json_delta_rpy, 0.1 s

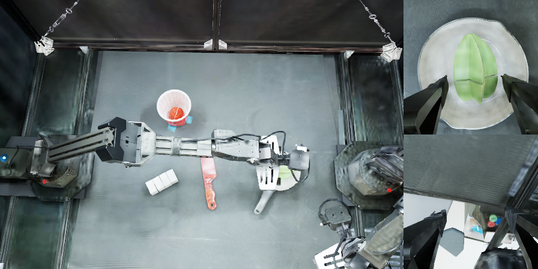R -243 -311 127, -9 -3 -100, 26 -97 1, 65. L 5 -192 32, -4 -47 -88, -100 6 1, 59. Camera -197 14 1028, 30 2 -95, 3 -100 -1

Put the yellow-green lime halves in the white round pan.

{"right": {"grip": 0.98}, "left": {"position": {"x": 0.3, "y": 9.3, "z": 19.9}, "rotation": {"roll": 0.1, "pitch": -0.2, "yaw": 0.0}, "grip": 0.97}}
